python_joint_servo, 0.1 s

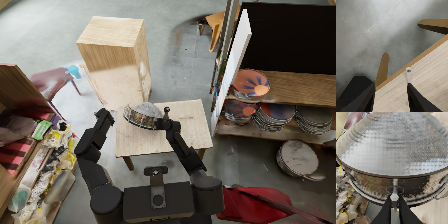R joints -34 2 27 -107 -34 -43 82, 488 -7 223, 54 57 -62, 15 -79 -59, 10. L joints 66 -27 -68 47 81 63 -75, 581 332 73, 0 0 -100, 73 -68 0, 44. Camera -161 -36 1281, 57 -4 -82, -10 -100 -2
right.servo_j([-0.598, 0.028, 0.469, -1.874, -0.596, -0.758, 1.432])
right.gripper.move(0.010)
left.servo_j([1.160, -0.474, -1.189, 0.814, 1.417, 1.098, -1.305])
left.gripper.move(0.044)

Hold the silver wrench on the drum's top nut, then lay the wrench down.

right.servo_j([-0.641, -0.005, 0.439, -1.839, -0.648, -0.878, 1.391])
right.gripper.move(0.000)
left.servo_j([1.133, -0.439, -1.183, 0.869, 1.426, 1.164, -1.277])
